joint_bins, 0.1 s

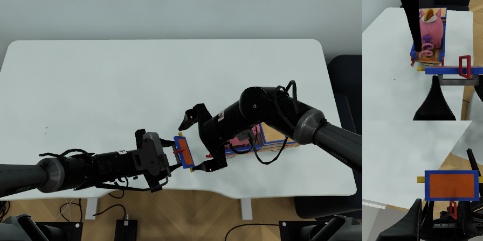R joints 37 90 -56 34 49 86, 202 -23 238, -7 53 -85, -94 -32 -12, 91. L joints -43 90 -21 35 -35 -8, 193 18 202, 32 -80 -51, -94 -31 -12, 50. Camera -3 6 854, 40 -1 -92, 0 -100 1

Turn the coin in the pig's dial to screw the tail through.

127 128 126 125 130 121 235 139 115 133 145 127 117 17
